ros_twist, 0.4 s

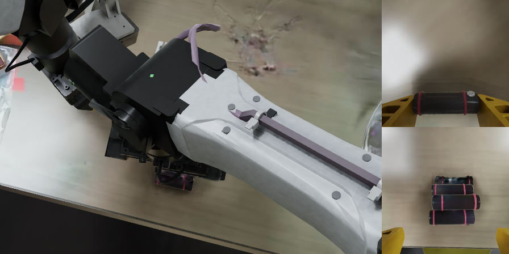R 238 48 86, 25 -2 -97, 2 -100 3, 83. L 332 198 27, 13 -13 -98, -62 -79 2, 50. Camera 2 0 703, 40 5 -92, 21 -98 4

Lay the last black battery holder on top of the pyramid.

right_twist: {linear: {x: 0.042, y: -0.118, z: 0.050}, angular: {x: 0.01, y: -0.05, z: -0.01}}
right_gripper: {position: 0.076}
left_twist: {linear: {x: -0.040, y: -0.052, z: 0.075}, angular: {x: 0.00, y: 0.00, z: 0.31}}
left_gripper: {position: 0.043}
